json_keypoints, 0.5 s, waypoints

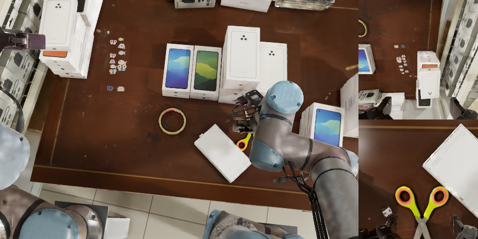R 341 -219 41, -1 1 -100, 0 100 1, 81. L 379 344 433, 50 2 -87, 0 100 2, 88. Camera 63 -15 1015, 29 3 -96, 10 -99 0
{"right": {"points": [341.3, -219.5, 160.5, 340.5, -269.1, 40.2, 340.8, -168.2, 40.9]}, "left": {"points": [319.1, 342.0, 537.5, 378.8, 397.9, 434.5, 378.9, 290.3, 432.4]}}

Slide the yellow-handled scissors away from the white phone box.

{"right": {"points": [341.5, -220.1, 153.8, 340.6, -263.9, 33.5, 340.8, -174.6, 34.1]}}
